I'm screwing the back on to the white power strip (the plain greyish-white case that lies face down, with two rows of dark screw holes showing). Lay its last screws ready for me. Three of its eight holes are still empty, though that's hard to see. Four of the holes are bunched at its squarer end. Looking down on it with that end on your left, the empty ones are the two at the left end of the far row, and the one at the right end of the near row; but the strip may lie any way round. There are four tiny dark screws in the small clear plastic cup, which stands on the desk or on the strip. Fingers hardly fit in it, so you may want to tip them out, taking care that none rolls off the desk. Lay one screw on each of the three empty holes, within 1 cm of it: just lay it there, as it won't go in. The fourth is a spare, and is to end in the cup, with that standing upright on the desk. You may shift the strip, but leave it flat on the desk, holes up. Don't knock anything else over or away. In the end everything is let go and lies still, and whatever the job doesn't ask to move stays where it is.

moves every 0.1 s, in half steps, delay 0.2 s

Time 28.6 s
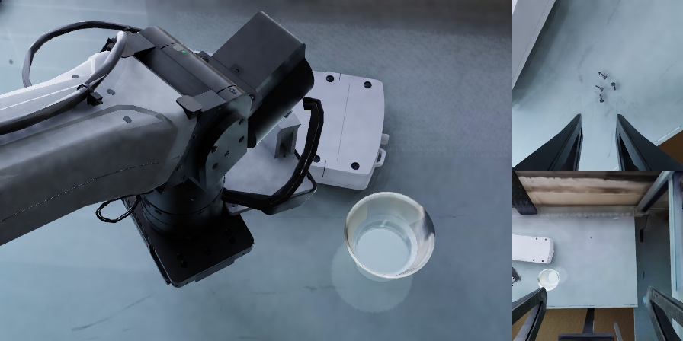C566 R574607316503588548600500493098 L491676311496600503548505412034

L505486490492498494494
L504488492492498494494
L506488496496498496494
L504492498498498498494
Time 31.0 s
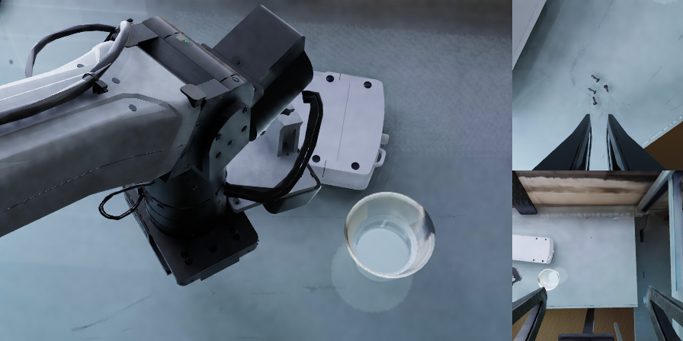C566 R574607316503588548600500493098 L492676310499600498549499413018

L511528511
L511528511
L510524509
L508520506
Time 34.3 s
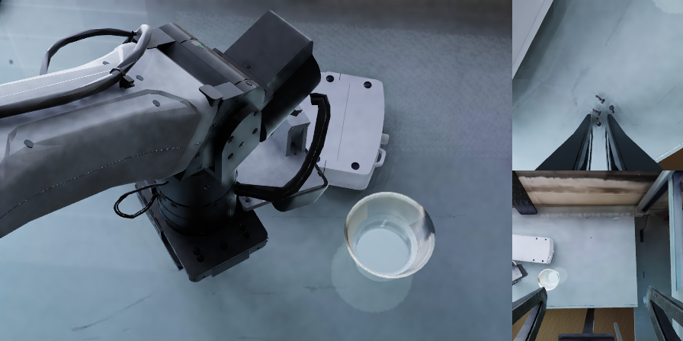C566 R574607316503588548600500493098 L494681312499600498549499413015

L491508489496500504495
L493508490494500504495
L493508488494500504495
L493508488494500504500
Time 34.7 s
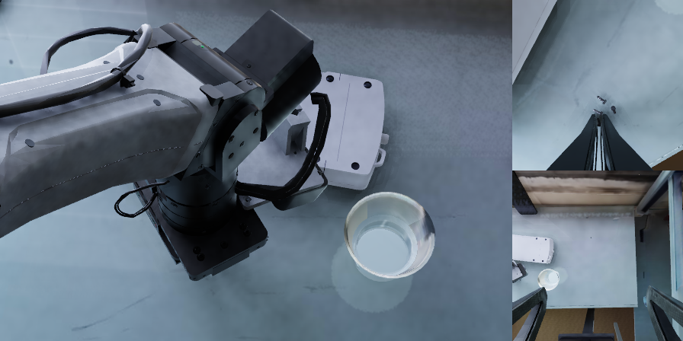C566 R574607316503588548600500493098 L494681313499600499549500413005

L493508488494500504500
L493508488494500504500
L493478488494494504507
L493450488496490504500
L496404492496482502500
L502366498500476500500
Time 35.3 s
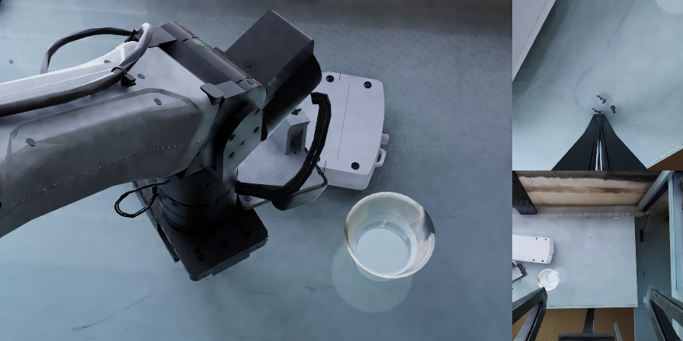C566 R574607316503588548600500493098 L494681313499600498550499413003

L524372507504474498500
L540396508502474500500
L548432507498474504500
L556466509494476508500
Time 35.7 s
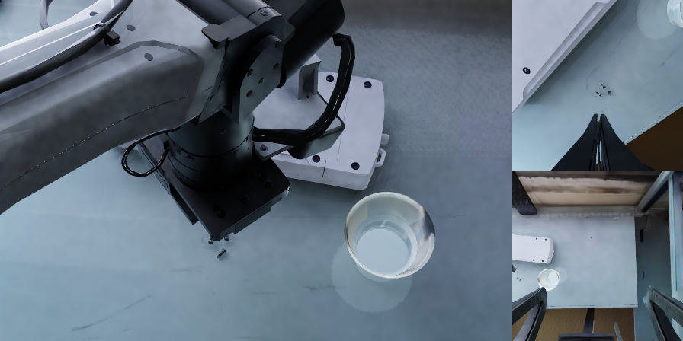C566 R574607316503588548600500493098 L498665316501600499559499419003

L559488513494476508500
L563496518496478508500
L541492510498482506500
L537494512500484504500
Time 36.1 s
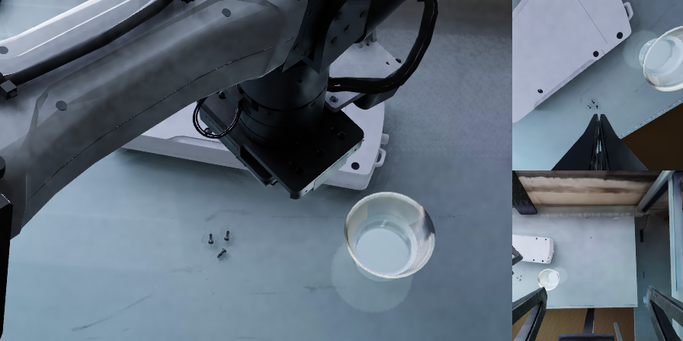C566 R574607316503588548600500493098 L510660320500600499567499426003

L531498512500484504500
L537502516500486504500
L535504512500488504500
L522502505500490504500
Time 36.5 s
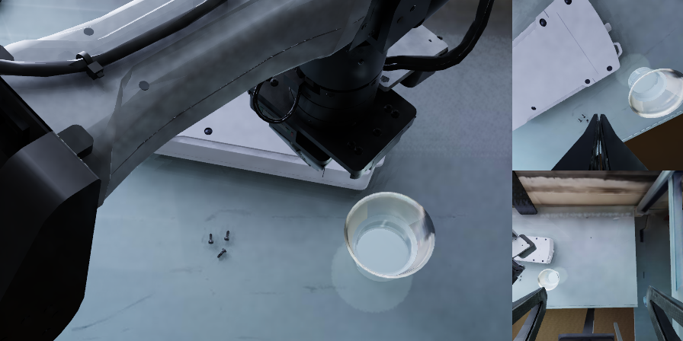C566 R574607316503588548600500493098 L518660324500600499573499432003

L510502503500492504500
L504504502500492504500
L502508502502494504500
L502510502502496504500
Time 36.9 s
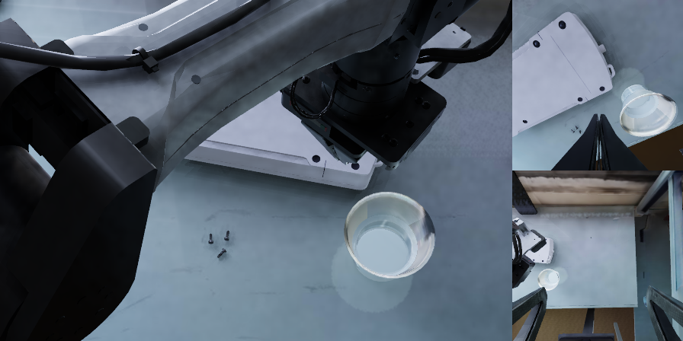C566 R574607316503588548600500493098 L523663326500600499576499435003

L504508502502496502500
L506510506
L508510506
L506506506
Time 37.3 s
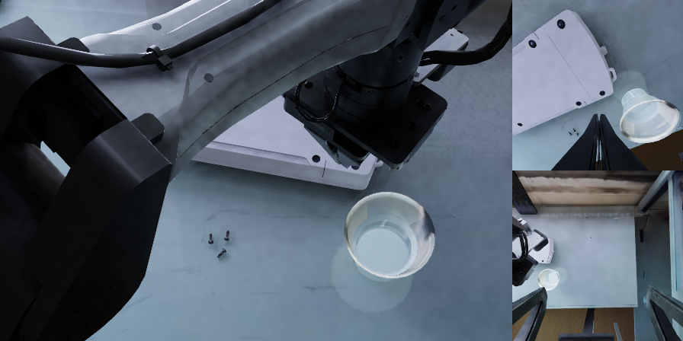C566 R574607316503588548600500493098 L523665326499600498578500437003

L506498504
L504494504
L502494502
L502494502
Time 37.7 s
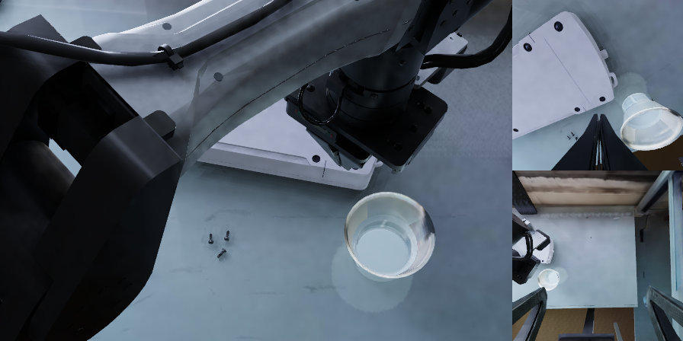C566 R574607316503588548600500493098 L524667327499600498578500438003

L502494502
L502494502
L502494502
L502494502
L502494502
L502494502
L502494502
L502494502
L502494502
L500494502
L500494502
L500508504
L502518506500498500500
L504524506
L502530504496498502500
